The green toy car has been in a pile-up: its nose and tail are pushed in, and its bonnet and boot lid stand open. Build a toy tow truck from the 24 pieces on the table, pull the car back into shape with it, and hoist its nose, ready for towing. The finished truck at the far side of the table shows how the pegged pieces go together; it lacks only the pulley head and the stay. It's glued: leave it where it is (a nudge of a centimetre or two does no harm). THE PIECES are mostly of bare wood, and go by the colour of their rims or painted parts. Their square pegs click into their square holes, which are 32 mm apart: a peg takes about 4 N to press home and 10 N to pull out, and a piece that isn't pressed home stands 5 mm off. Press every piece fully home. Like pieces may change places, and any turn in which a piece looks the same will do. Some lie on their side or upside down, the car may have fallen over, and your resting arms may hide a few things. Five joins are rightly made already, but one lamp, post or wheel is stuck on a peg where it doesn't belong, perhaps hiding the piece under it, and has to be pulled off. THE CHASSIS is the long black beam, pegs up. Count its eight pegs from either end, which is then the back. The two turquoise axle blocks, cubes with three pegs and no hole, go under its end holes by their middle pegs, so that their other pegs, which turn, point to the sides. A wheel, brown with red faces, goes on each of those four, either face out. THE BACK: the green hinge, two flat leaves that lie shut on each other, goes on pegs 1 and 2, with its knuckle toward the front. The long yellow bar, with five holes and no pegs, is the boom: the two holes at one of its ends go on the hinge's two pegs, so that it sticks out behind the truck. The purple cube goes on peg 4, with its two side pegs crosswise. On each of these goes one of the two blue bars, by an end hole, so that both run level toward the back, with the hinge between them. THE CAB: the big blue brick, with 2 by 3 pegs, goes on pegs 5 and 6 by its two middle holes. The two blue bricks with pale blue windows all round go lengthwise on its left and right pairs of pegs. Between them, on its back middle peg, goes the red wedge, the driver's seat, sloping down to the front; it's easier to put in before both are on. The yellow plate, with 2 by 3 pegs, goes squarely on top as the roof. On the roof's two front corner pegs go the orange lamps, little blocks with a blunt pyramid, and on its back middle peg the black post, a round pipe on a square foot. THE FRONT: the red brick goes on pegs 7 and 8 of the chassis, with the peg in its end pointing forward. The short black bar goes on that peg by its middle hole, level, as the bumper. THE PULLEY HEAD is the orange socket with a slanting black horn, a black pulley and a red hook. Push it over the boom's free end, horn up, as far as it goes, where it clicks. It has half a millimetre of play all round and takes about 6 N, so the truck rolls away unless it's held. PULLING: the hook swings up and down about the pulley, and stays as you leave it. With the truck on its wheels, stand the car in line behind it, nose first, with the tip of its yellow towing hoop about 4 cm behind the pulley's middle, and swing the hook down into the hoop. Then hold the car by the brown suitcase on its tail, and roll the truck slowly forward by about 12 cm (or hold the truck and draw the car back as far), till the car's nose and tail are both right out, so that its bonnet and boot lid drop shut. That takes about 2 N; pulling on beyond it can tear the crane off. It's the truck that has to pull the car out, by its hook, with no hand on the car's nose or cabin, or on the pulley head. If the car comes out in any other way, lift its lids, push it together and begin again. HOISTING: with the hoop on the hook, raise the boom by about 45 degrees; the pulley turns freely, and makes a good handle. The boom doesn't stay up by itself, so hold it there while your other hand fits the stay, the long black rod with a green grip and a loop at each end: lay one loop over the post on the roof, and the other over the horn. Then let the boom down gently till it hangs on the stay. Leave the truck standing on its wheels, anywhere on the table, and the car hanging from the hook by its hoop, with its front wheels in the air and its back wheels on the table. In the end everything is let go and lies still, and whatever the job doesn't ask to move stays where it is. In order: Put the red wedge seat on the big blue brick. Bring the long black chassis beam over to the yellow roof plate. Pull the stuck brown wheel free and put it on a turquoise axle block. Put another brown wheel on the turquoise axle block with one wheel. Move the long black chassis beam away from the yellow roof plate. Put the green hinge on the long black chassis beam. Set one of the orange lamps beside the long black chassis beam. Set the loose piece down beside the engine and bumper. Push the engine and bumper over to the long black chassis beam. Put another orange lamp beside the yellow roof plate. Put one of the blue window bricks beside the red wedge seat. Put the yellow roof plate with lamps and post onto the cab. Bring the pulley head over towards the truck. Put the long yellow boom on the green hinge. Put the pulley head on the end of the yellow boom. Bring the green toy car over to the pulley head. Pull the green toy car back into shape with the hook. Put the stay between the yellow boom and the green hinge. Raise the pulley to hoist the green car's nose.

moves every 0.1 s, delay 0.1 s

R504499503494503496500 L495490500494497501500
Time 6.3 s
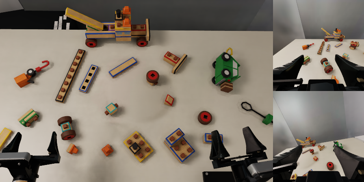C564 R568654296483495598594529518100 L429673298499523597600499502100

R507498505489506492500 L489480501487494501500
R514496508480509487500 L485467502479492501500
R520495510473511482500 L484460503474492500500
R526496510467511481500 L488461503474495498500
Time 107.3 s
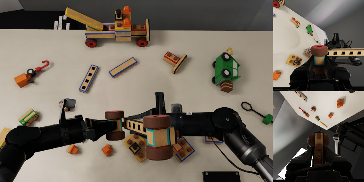C564 R500648298405531507507542410031 L489651299592528528537415463031

hold
hold
L500499500
L500499501
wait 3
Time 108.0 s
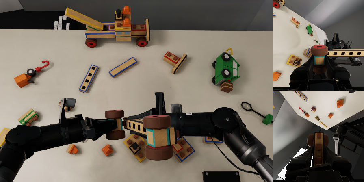C564 R500648298405531507507542410031 L489651300592528528537415463031

hold
L502501500
L505502500
L504502500
L502501501
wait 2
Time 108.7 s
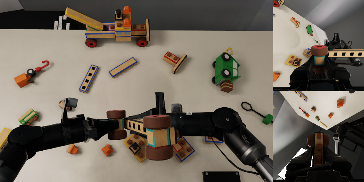C564 R500648298405531507507542410031 L490651300592528528537415463031

hold
L502501501
L504502501
L503502501
L502501501
hold
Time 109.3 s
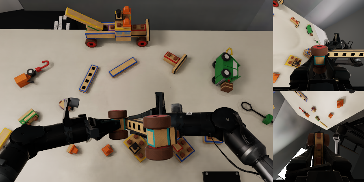C564 R500648298405531507507542410031 L491652300592528528537415463031

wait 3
R500500500
R498495497500499501490 L502502499500501500490
R495491493500497502490 L503505497499502501490
R494489491500496503490 L506507496
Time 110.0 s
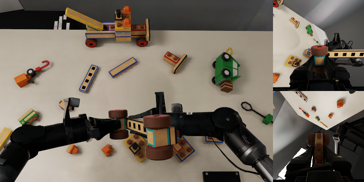C564 R500648298405532508507542410031 L491652300592528528537415463031

R492486489500495504490 L508509495498502501490
R493486489500496505490 L507508495498502501490
R493487490500496504490 L504508495498502501490
R493488489501495504490 L504507494498503501490
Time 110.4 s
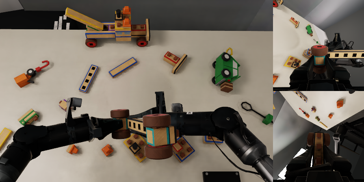C564 R500647298406532508507542410031 L492652300592527529537415463031

R493488489500495504490 L503507494498503501490
R496493493500497503490 L501504496499502501490
R499498498500499501490 L499500497500501501490
R500499499 L499500498
R500501501500500500490 L498500500500500500490
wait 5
R503501503507498498490 L500500499500500500515
R507501506515496496490 L500501500501500500515
R512503510527493492490 L500501500501500500510
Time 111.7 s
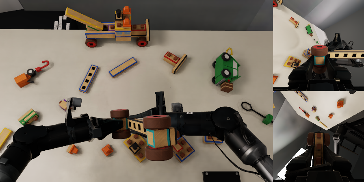C564 R501647298406532508508545411031 L492652300592527528537415463039

R516504513535490490490
R519505515541488488490 L488498499500499500500
R521505515543486487490 L475496499500497501500
R523506516543485485490 L467508516498488504500
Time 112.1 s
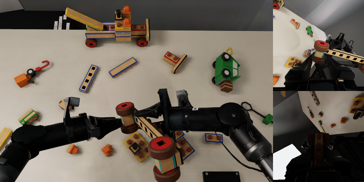C564 R506648302408539510524574437031 L490651301591527531538415462044

R524506516543484484490 L465522532497481508500
R526507516543483483490 L461536547495473512534
R526508517542482482490 L455545556495467515534
R526507518541481481490 L448551554494465518519
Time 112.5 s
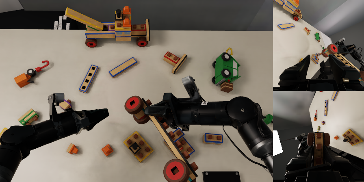C564 R513649307413548514546588485031 L478657312580535549551418474067

R525507520540479481490 L443554549494465520500
R522506523539478481490 L437553540493466522500
R520505526538476480490 L434554531492467523500
R512504534536474481490 L429552519491467526500
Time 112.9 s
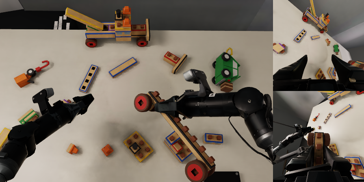C564 R520651313420558517559571537031 L459675327546554571573432505077

R506503540535472481490 L426551509490468528500
R484506550530471484490 L422545497488469530500
R464509556526471487490 L420540488487469531500
R447525549521469490490 L422533477486472532500
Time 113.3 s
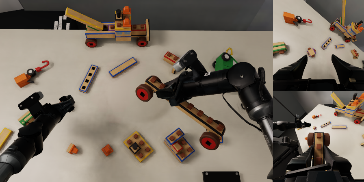C564 R519652327426566515551539577031 L435690330501570572582458539077

R441539540519469491490 L426526471486474532500
R450559519518467492490 L439521474488479526500
R461571503519465492490 L451519479491483520500
R478575487519465493490 L468517490495489511500
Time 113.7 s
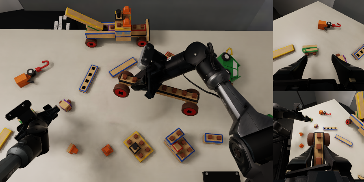C564 R500667336429571499518519596031 L413700321461574555576492565077

R492574480518467494490 L480516500498495506500
R501568478514473496490 L489509503500498504500
R503561479511479497490 L494504502
R502549488507488499490 L497500500
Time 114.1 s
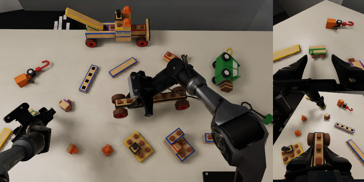C564 R497691329436576487482502598031 L408705321453573549572499570077

R500539496504495500490 L497499499
R499523501 L496499499
R499511502 L496499499
R500504501 L497499499
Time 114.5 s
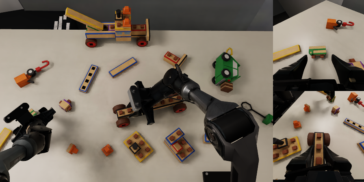C564 R498703327438577484474499596031 L407705321452573549571499570077

hold
hold
hold
hold
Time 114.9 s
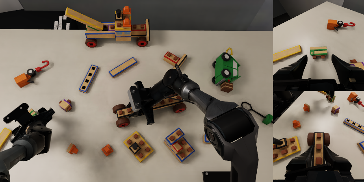C564 R497703327438577485474498597031 L406705320451572549571500570077

hold
hold
hold
L495507504
L489514508500498500500
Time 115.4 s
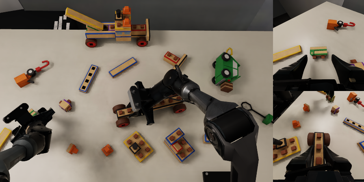C564 R497703327437577485475498597031 L406705320451572549571500570077

L487516511
L489515512
L493509512
L496506511
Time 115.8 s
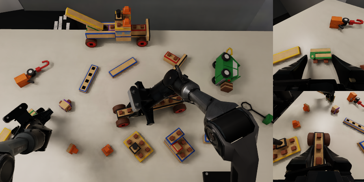C564 R497703327437577485475498597031 L402711322449572547570502571077

L498502508
L499500506
L500498504
L501498504
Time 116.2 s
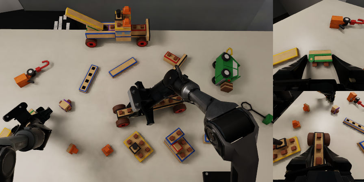C564 R497703327437577485475498597031 L401712324450572548570502571077

L501499504
L501498504
L501499503
hold
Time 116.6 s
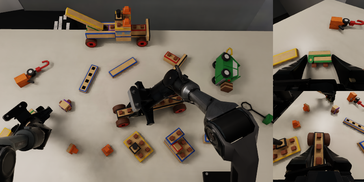C564 R497703327437577485475498597031 L401711324450572548570501571077

L501500500500500499473
L500501499500500499473
L500500500500500500485
L500500500500500500488
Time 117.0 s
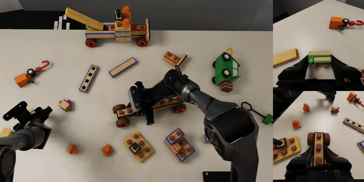C564 R497703327437577485475498597031 L401711325450572548570501571063

L500500500500500500488
L500500500500500500488
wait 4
R500499500500500500515 L500490500
R500498501500499500515 L500481501
R500498500500499500510 L519472518502512500490
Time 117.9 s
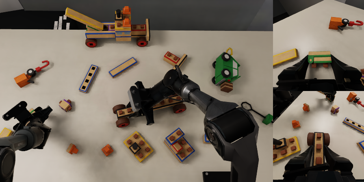C564 R497703327437577486475498597039 L402710325451572548570500571063

R500498499 L538469535505522498490
R500498499 L558468545506533498490
R499498499 L570468548506539499490
R501486499 L579467541506543501490
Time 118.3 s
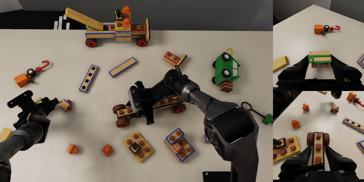C564 R497703327437577486475498597044 L413701335465571561584494554063

R503475499 L583467535506545502490
R511458503500502501500 L587467523505547505490
R518447508502505502500 L589468515504547506490
R531440514504511502500 L587470502502547509490
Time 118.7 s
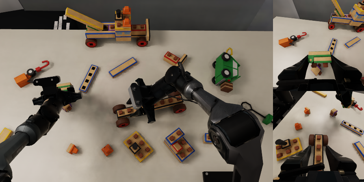C564 R499695327437577487476497597044 L440692347500567574600495505063

R541439517506515502500 L584473493502547511490
R545443515507517502500 L576478483501547515490
R546450510506517502500 L569482476501547518490
R541460504504515501500 L557488470501545522490
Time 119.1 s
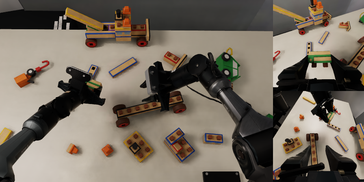C564 R511675334434575504492487599044 L468685345530569566589505454063

R537466501503513501500 L548493467502543525490
R530474499502511501500 L535498467503541528490
R525480498502509501500 L526501468503540530490
R515489498500505500500 L517504472504538532490
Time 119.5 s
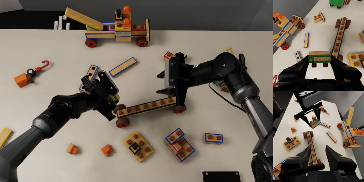C564 R522663335434573519507481598044 L483683334538579549552525418063

R508496498 L511506475505536534490
R504500498 L504509480506535536490
R503500499 L500509484507534536490
R503500499 L498508490509533536490
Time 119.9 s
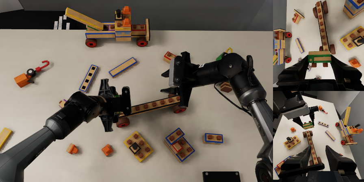C564 R524661335435573521510481598044 L487685326524589539503539408063

R502500499 L498508493509533536490
L500507497510533536490
L501506499511533536490
L504502502512533536490
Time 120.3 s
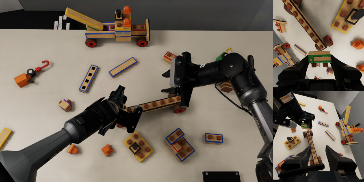C564 R525661335435573520510482598044 L486688324503591542454538420063

L506499504513533536490
L509495506513532535490
L511492507514530534490
L513491506513526530490
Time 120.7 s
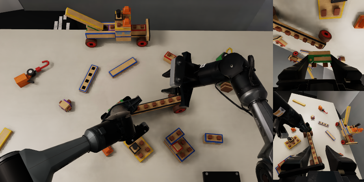C564 R525661335435573520510482598044 L489688325487582556417522449063

L514490506513523527490
L511501504509516518490
L507512503506510511490
L502512501503505506490
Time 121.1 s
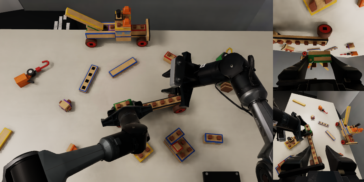C564 R525661335435573520510482598044 L493688326482571569404503471063

L501509500501503503490
L502504499
L503502499
L502502499
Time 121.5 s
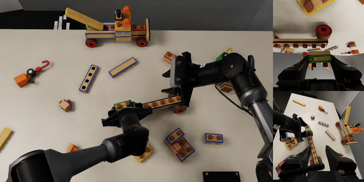C564 R525661335435573520510482598044 L492690327481569570404500473063

L502502499
L502502499
L501501499
hold
hold
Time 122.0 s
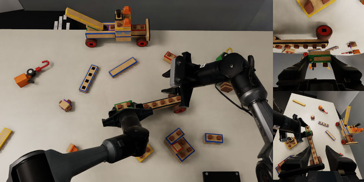C564 R525661335435573520510482598044 L493690327482569570403500475063

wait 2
L500503500
L501506500501501501490
L501508501
L501509501502501501490
L500506501
L500503500
